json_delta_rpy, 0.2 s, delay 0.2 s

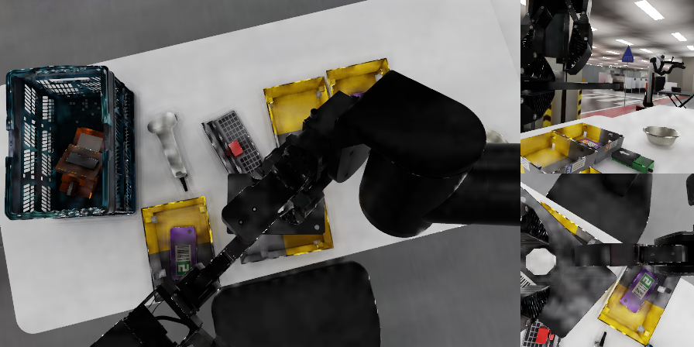R 403 -4 255, -18 23 -96, 87 50 -4, 45. L 364 40 232, 50 -87 -5, -8 2 -100, 9. Camera 384 24 853, 11 -2 -99, -25 -97 -1

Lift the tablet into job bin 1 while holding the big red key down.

{"right": {"position": {"x": 0.1, "y": -0.1, "z": -0.4}, "rotation": {"roll": -0.1, "pitch": -0.2, "yaw": 0.0}, "grip": 0.00}, "left": {"position": {"x": 0.6, "y": 0.6, "z": -0.2}, "grip": 0.00}}
